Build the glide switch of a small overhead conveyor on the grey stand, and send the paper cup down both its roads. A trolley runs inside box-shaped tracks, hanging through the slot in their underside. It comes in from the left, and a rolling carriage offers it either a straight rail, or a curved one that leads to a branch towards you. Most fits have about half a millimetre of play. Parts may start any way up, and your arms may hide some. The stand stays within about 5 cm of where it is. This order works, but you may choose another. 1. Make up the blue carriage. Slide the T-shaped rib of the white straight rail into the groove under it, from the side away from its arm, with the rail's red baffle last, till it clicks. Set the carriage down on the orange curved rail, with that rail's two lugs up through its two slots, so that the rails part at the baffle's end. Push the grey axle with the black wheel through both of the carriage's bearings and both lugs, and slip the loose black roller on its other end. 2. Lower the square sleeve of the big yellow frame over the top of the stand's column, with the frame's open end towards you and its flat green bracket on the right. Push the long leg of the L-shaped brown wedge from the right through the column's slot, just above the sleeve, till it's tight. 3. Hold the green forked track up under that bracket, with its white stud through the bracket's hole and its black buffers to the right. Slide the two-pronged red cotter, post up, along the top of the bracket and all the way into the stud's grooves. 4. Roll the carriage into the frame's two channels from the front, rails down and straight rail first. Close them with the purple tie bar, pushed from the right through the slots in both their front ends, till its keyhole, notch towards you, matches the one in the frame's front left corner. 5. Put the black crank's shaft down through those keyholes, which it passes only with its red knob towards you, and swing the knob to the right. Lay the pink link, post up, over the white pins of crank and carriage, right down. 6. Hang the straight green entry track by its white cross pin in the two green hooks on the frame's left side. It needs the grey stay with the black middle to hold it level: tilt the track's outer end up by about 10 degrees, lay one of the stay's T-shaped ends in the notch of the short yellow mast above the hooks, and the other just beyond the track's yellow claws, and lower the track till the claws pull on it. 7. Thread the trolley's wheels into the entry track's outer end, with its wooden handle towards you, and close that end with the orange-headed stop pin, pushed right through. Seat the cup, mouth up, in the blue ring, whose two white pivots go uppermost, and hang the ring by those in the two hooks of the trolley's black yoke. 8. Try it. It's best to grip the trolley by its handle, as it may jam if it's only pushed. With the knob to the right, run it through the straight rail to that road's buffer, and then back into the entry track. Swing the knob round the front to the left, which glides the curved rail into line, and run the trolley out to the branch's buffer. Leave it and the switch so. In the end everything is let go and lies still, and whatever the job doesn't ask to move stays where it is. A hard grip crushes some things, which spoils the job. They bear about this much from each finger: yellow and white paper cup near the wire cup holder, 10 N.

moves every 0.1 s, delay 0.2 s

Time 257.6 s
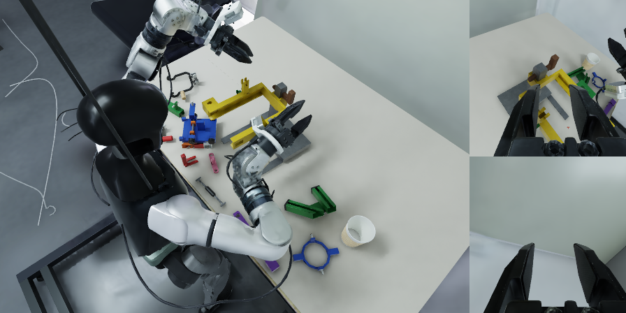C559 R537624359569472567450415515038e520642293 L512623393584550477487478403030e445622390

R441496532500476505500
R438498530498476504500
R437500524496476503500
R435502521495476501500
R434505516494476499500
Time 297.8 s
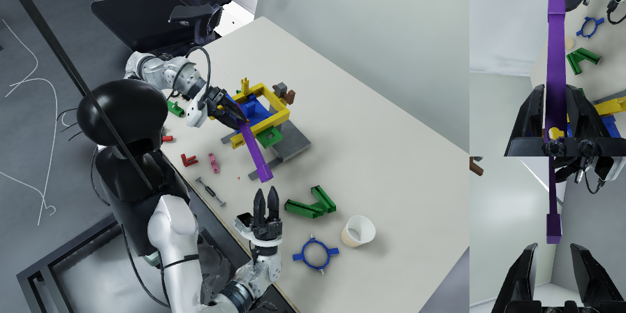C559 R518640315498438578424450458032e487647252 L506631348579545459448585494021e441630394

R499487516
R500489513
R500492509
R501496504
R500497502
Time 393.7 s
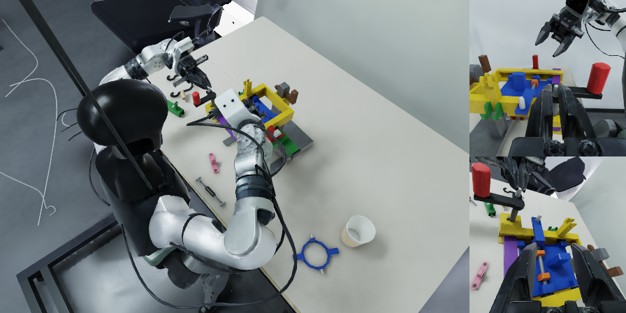C559 R504635368487535593582451530033e506615281 L485638384566502425425502434006e418649395

hold
L500501501498499500495
L500502502497498501496
L499504502
L499503500
L500504500
L500506500
L500507500
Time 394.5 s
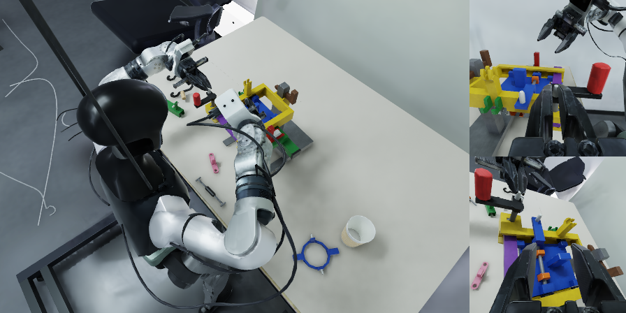C559 R504635368487535593582451530033e506615281 L485640385568502426426499432006e417650394

L500508500
L500508500
L500507500
L500508500
L500509500
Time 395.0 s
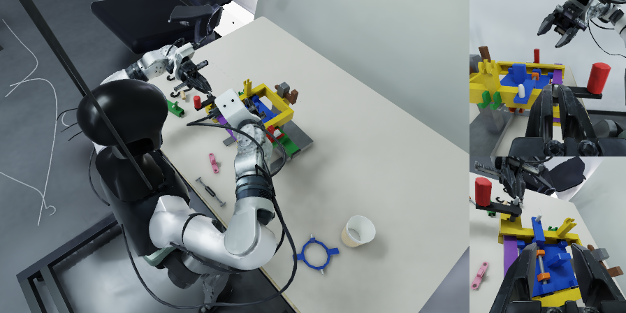C559 R504635368487535593582451530033e506615281 L485643385568501426426500432006e417652394

L501509500
L501506500
L500503500
L500503501
L500502501
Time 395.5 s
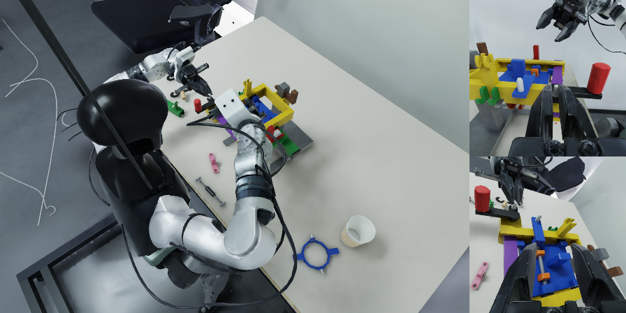C559 R504635368487535593582451530033e506615281 L485645384567501426426500433006e417653394

hold
hold
L500501501500500500514
L500501500500500500512
L500501501500500500508
hold
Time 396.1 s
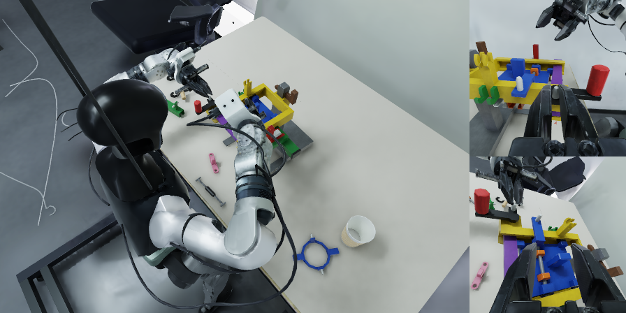C559 R504635368487535593582451530033e506615281 L485646384567501426426500433016e417653394

hold
hold
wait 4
L494498506
L488497513
L479489507503497506500
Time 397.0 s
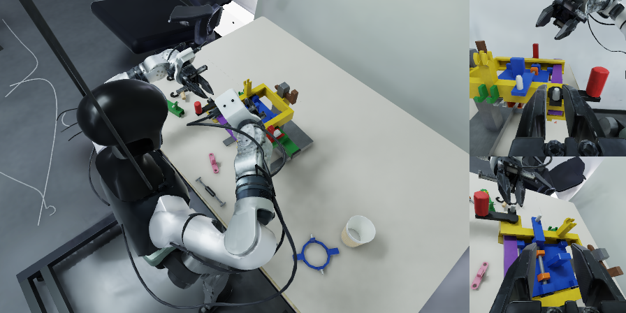C559 R504635368487535593582451530033e506615281 L484646385567501425425500433016e415651393

L474480498507495511500
L481483490505498509500
L493489488501503503500
L499496493
L499498496
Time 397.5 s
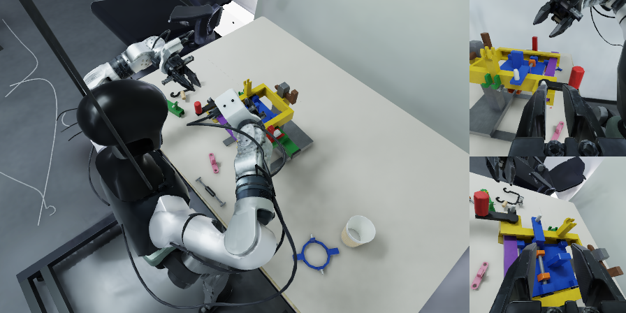C559 R504635368487535593582451530033e506615281 L476641387570513429429497430016e408643392

L495502486507499506514
L490504476514496512514
L491505473516496512508
L496497475516499505500
L500489485511500497500
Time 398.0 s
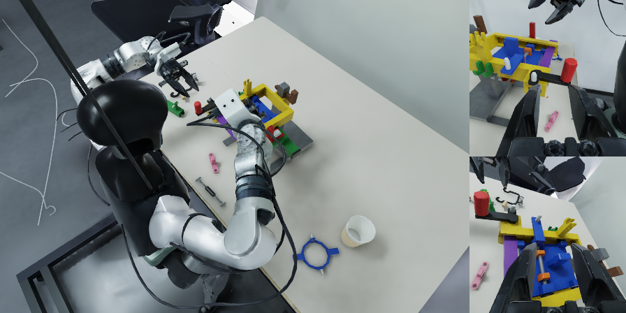C559 R504635368487535593582451530033e506615281 L473646382569532436434493425029e404638389

L500493494508500498500
L500499499504500501500
hold
hold
hold
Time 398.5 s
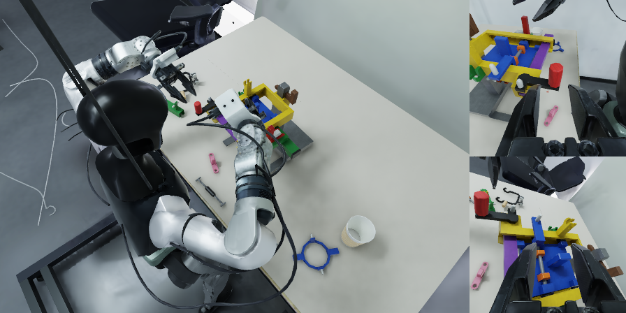C559 R504635368487535593582451530033e506615281 L473643379570536439434501425029e402637387

hold
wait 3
L505504495
L509506491
L509506489
L508504490
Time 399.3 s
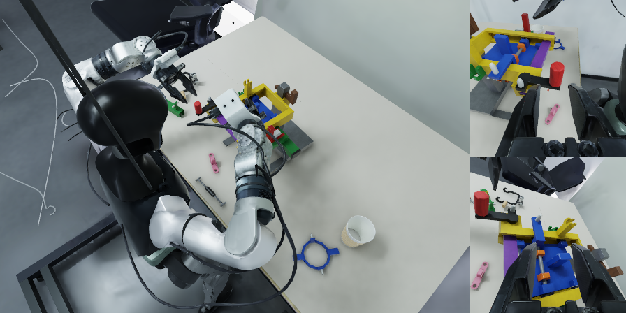C559 R504635368487535593582451530033e506615281 L474645378570538440434502425029e402635387

L507504492
L507503493
L507502494
L506501495
L505501495
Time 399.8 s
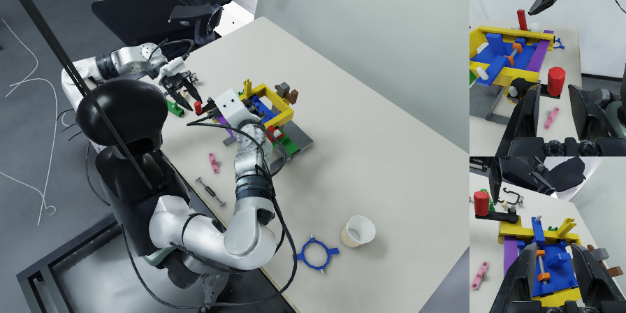C559 R504635368487535593582451530033e506615281 L477647375569539440434502425029e403632386

L505501495
L503501497
L502499499
L501499500498499499495
L501500500498499500495
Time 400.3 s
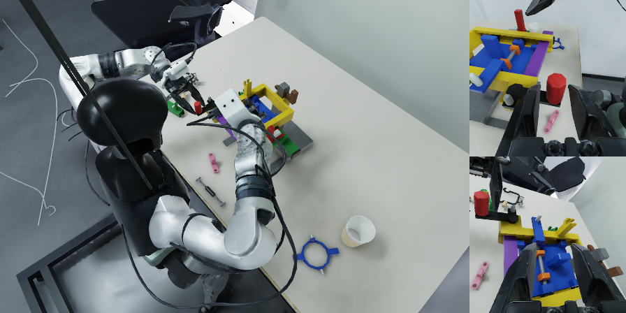C559 R504635368487535593582451530033e506615281 L479647373569539439433502426029e404628386

L500500500499499500492
L500499501499500500492
L500500501499500500492
L500500501500500500492
L499500501499500500492
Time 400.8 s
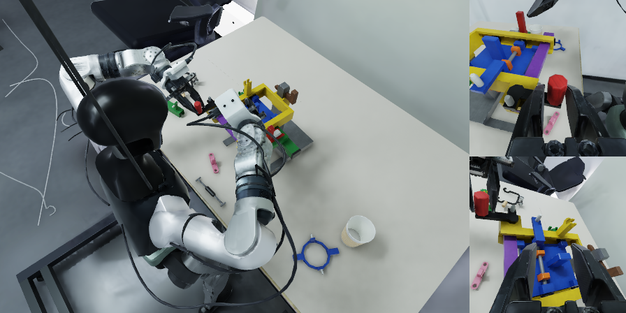C559 R504635368487535593582451530033e506615281 L479647373570538440434503425018e404628386

L499500501499500501495
L499500500500500500495
L499500500500500500506
hold
hold
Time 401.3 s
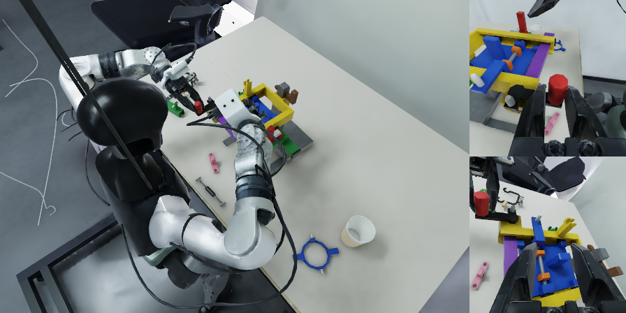C559 R504635368487535593582451530033e506615281 L479647373571537440435501424017e404628386

hold
hold
L500501500
L500502500
hold
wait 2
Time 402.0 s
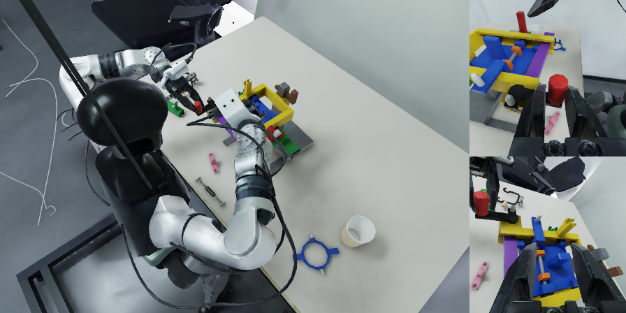C559 R504635368487535593582451530033e506615281 L479647373570538440434502425017e404628386

hold
L502502498
L504503497499500501500
L506502495
L507501496
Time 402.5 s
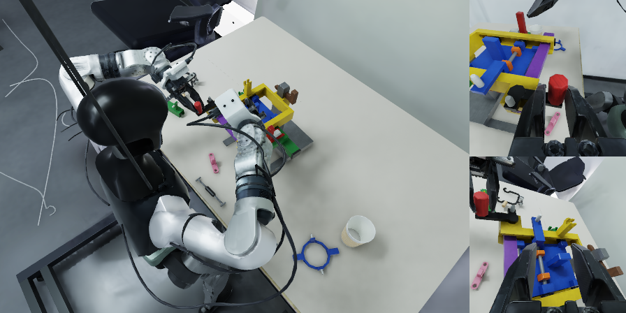C559 R504635368487535593582451530033e506615281 L480647372570538439434503425017e405627386

L500500500500500500500
L500500500
hold
hold
hold
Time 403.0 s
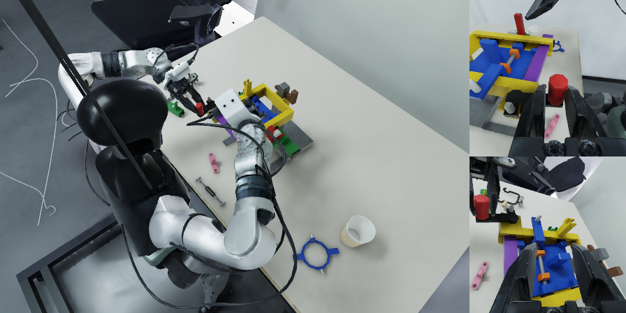C559 R504635368487535593582451530033e506615281 L480647372569538438433503426017e406624385

L503501499499498500500
L506501497498497501500
L507501497498497501500
L507501496
L507501497e504501502
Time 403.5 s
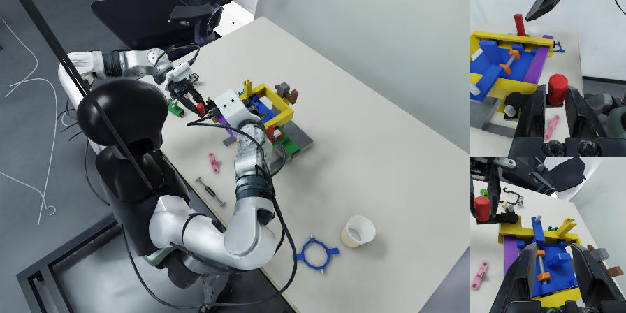C559 R504635368487535593582451530033e506615281 L482647371570537439434502425017e407623385

L508501496e505501503
L508501497
L507500498
L508500499
L508501500
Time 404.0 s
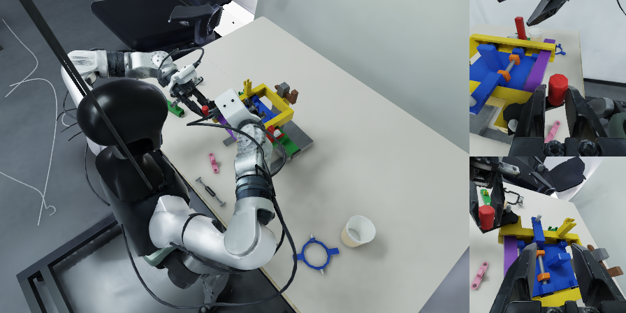C559 R504635368487535593582451530033e506615281 L485647369570537439434501425017e410622385

L509501501e507501503
L500500500500500500500
L500500500500500500500
L499502501
L502501500
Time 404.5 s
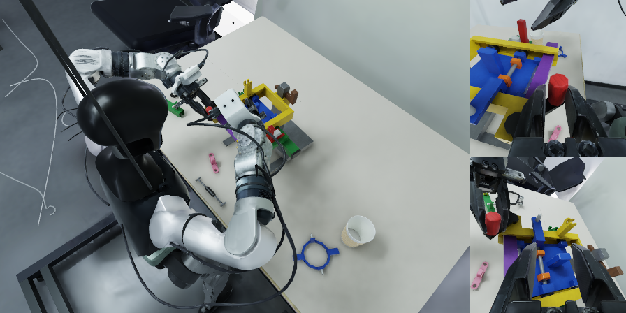C559 R504635368487535593582451530033e506615281 L486647369570536438434500425017e412621386

hold
hold
L501500501
hold
hold
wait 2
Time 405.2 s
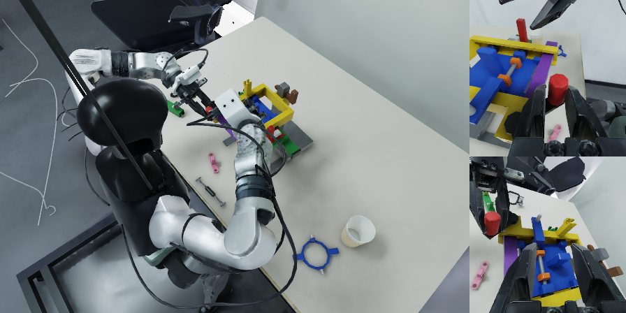C559 R504635368487535593582451530033e506615281 L487647368570536439434500425017e411622386

L500501501500500500514
L500501501500499501512
L501500501501499499507
L501498502
L501498501
L501497500
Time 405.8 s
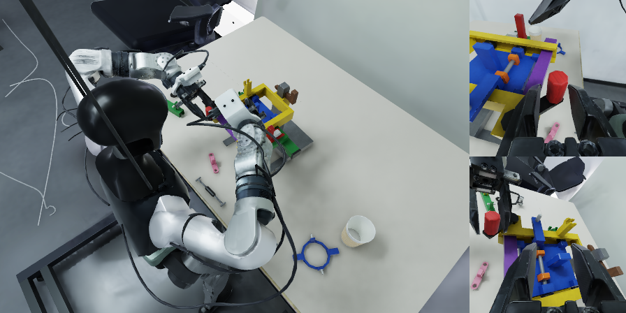C559 R504635368487535593582451530033e506615281 L486649368569538439434499425028e412622386

L501497500
L500498500
hold
hold
hold
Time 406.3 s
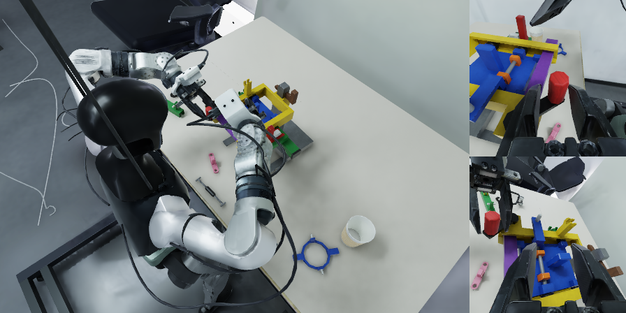C559 R504635368487535593582451530033e506615281 L487648369570537439434500424028e411622386

hold
L496499503
L493497507
L485494512
L479491516
L483492516497493497500
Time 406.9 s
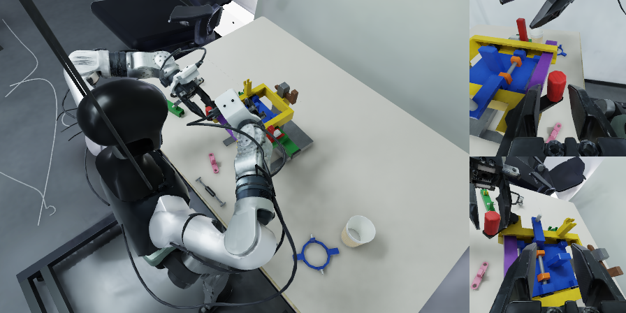C559 R504635368487535593582451530033e506615281 L484646369570536438433501426028e408625386

L490497512493489493500
L495500504493489491500
L497500498495491492500
L499499498497493493500
L499500498497494495500
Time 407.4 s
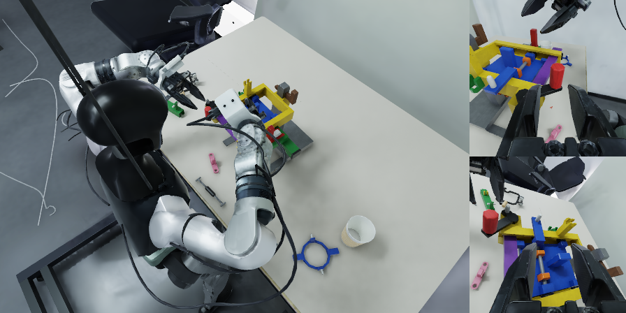C559 R504635368487535593582451530033e506615281 L479643374581521446445501417028e400636385

L500501498499497498500
L499501498
L500502498
L500501498
L500502498
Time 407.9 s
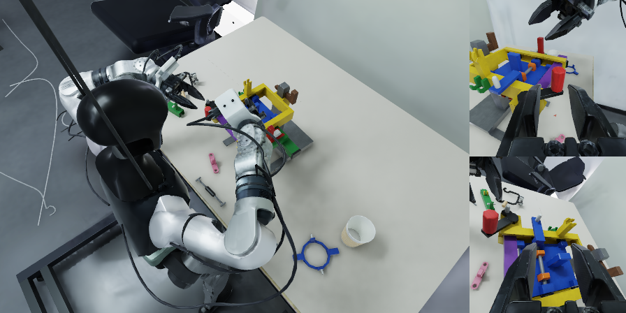C559 R504635368487535593582451530033e506615281 L479643374585516450449502414028e397642384

L499502498
hold
hold
hold
hold
L506501496
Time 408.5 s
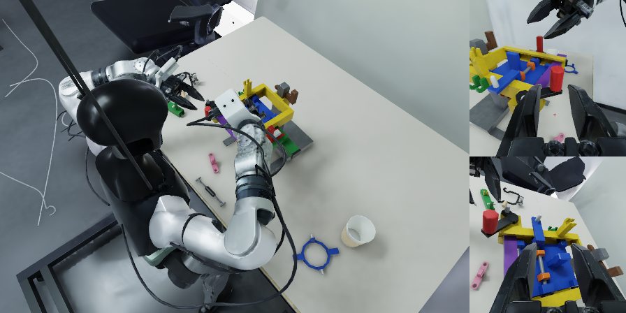C559 R504635368487535593582451530033e506615281 L479643374585517450449501414028e398641385

L511501493
L511501492
L509500493
L508500495
L508500495
L508500496
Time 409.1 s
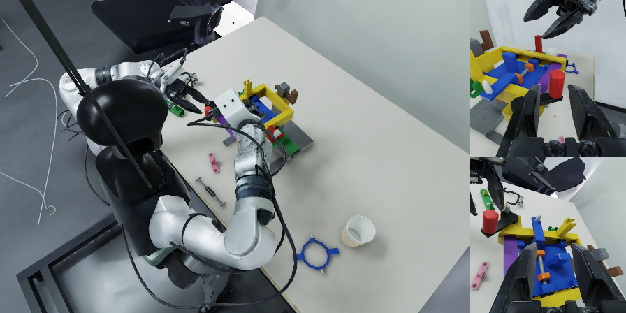C559 R504635368487535593582451530033e506615281 L483644371585518450449502414028e400637386

L507499496
L506499497
L506499497
L504498498
L502498500
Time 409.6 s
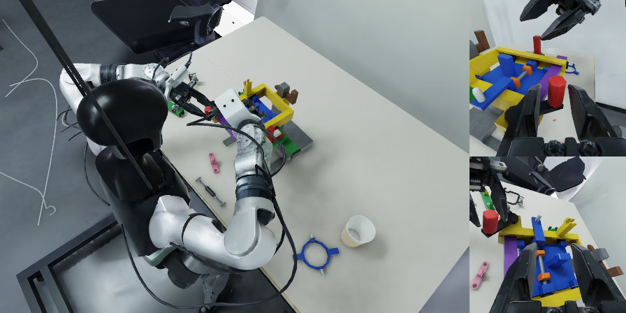C559 R504635368487535593582451530033e506615281 L486645369584518450448502414028e402633386

L501499502498500499495
L501499502498500499495
L501499502499499499492
L500499503499499499492
L500500502500499500492
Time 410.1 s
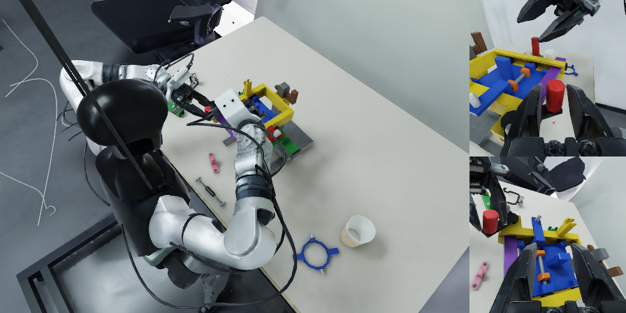C559 R504635368487535593582451530033e506615281 L486645368584517449448502415022e403631386

L500500501500500500492
L500500501500500500492
L501500501500500500495
L500500501500500500495
L500500501500500500506
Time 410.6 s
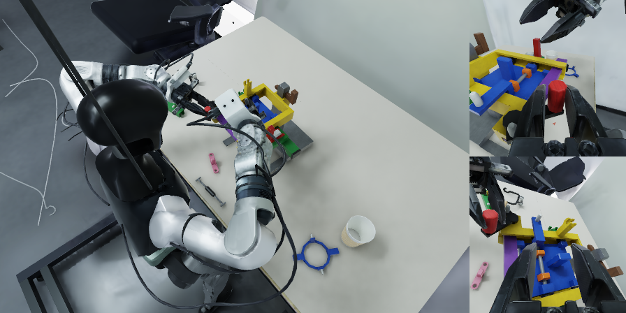C559 R504635368487535593582451530033e506615281 L487645369585516449449502414018e403631386

hold
hold
hold
L500501501
L501502501
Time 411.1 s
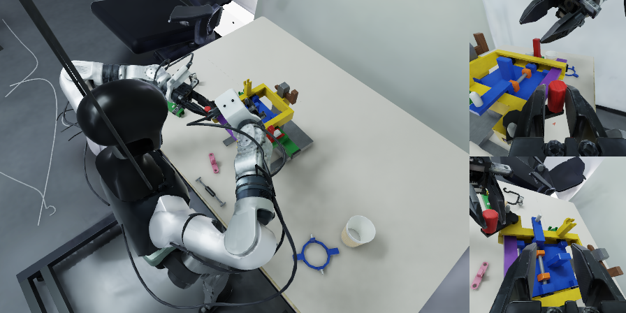C559 R504635368487535593582451530033e506615281 L486645369585516449448501414018e403631386

L501502501
hold
hold
hold
hold
hold
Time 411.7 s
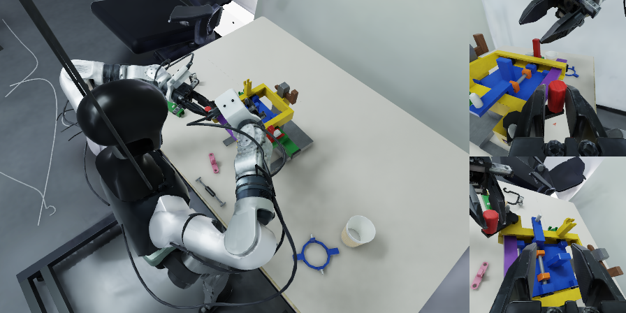C559 R504635368487535593582451530033e506615281 L487645369584516449448502415018e404629386

L502501500
L504501500
L506501500
L508501500
L508501500
L500500500
L500500500500500500500
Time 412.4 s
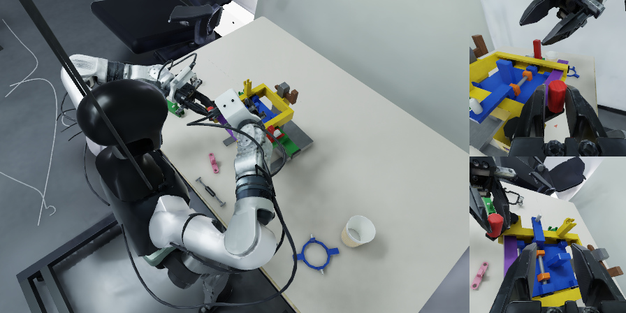C559 R504635368487535593582451530033e506615281 L489645368584516449448503415018e407626386

hold
L502501498
hold
L503501500
L506501501
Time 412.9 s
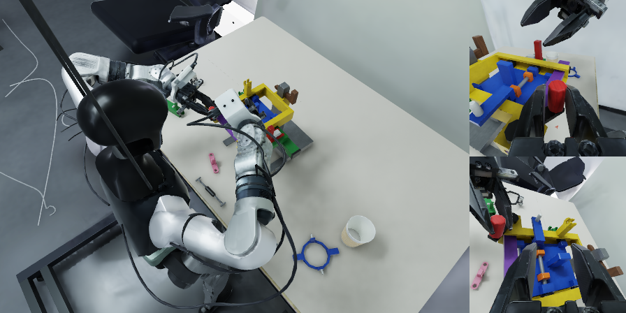C559 R504635368487535593582451530033e506615281 L489645369584516449447503415018e409624386

L508501501498500501500
L500500500500500500500
L500500500
hold
L501501498
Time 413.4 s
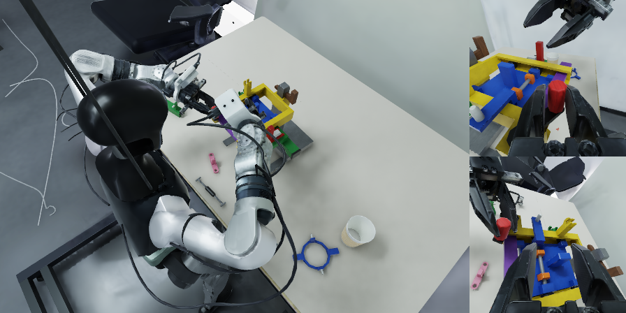C559 R504635368487535593582451530033e506615281 L491644369584515449448503415018e411622386

L503500501
L506501502498499500500
L508501503
L508500504
L500500500500500500500
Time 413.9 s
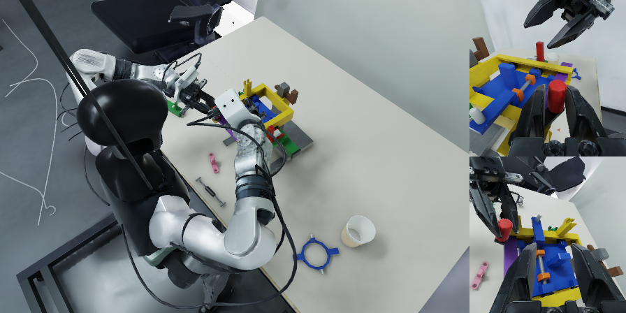C559 R504635368487535593582451530033e506615281 L492645369584514448447503415018e412622386

L500500500
hold
L501501498
hold
L502501501
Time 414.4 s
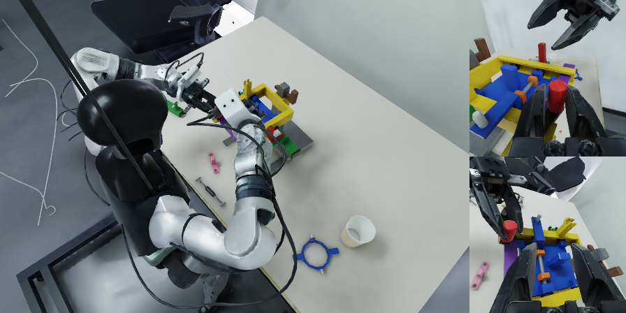C559 R504635368487535593582451530033e506615281 L493644369584515448447503415018e414621386

L505501503499499501500
L507501505
L500500500500500500500
L500500500
hold
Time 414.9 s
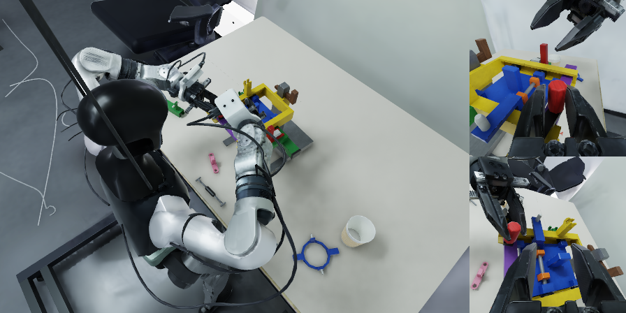C559 R504635368487535593582451530033e506615281 L494644370584514448447502415018e415621387

L501501498
hold
L500499500
L500499499
hold
hold
